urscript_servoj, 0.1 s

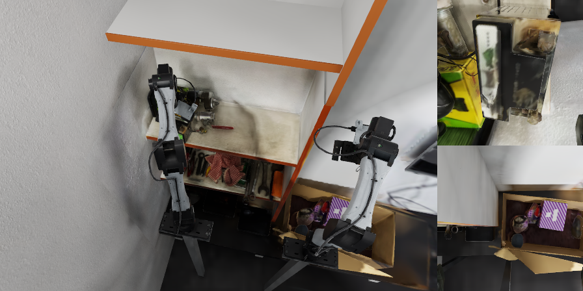R joints -13 77 98 -84 -7 -11, 275 -293 203, 48 2 -88, 1 -100 -2, 98. L joints 20 109 124 -91 0 118, 363 381 147, 22 8 -97, -97 15 -21, 98. Camera -318 45 1059, 53 11 -84, 21 -98 0
servoj([-0.2248, 1.3365, 1.7106, -1.4610, -0.1244, -0.1990]) # right
rq_move(0) # right
servoj([0.3448, 1.9074, 2.1602, -1.5883, -0.0025, 2.0546]) # left
rq_move(0) # left

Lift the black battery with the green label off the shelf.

servoj([0.3535, 1.9704, 2.1285, -1.5729, -0.0009, 2.0635]) # left
